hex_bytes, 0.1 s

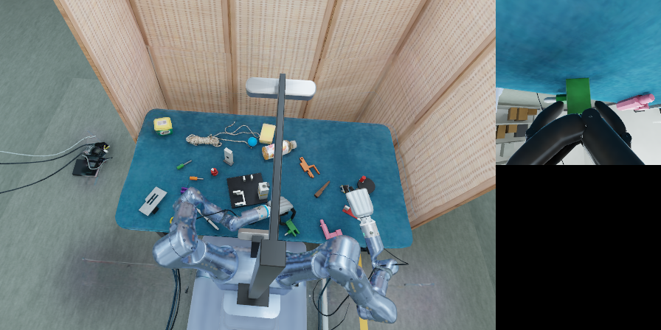R 433 1095 455, -39 76 52, -38 -64 66, 23, tips -30 99 109, -51 118 133, -52 87 95, -55 85 65, -70 83 53. L 204 1262 388, 49 63 -60, 81 -7 59, 36, tips 22 98 119, 45 123 139, 38 76 82, 48 74 63, 62 70 51. Camera 1297, 2 88 47, 100 -2 0

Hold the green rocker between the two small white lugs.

800800800800800800B5980080080080080080080080080080080080080080080080380181D8008008008FB800800800800800800800800800800800800800800800
